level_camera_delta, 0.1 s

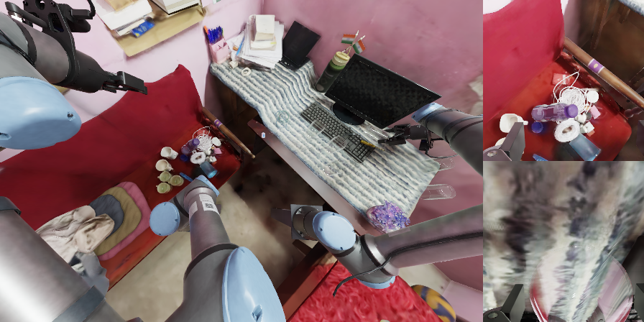R 779 716 368, -49 83 26, -64 -15 -75, 87. L -335 312 322, 0 86 50, 100 3 -5, 87. Camera 754, -2 95 30, 100 2 0

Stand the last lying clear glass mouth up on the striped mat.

R498503501500500500501 L500500500500500500501
